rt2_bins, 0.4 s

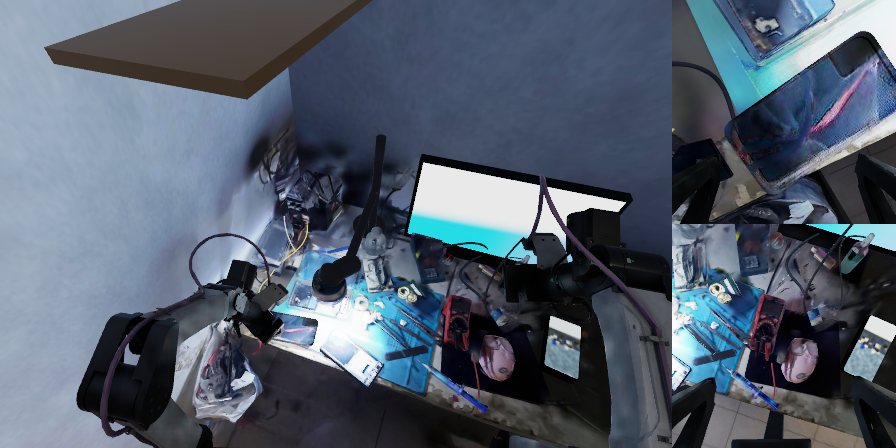R 272 -352 317, 47 0 -88, -1 -100 -1, 90. L 322 216 64, 27 -29 -92, -69 -72 3, 88. Camera -95 20 879, 69 2 -72, 2 -100 -1

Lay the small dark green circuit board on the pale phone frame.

0 128 128 128 128 128 128 0 133 140 123 131 128 234 45
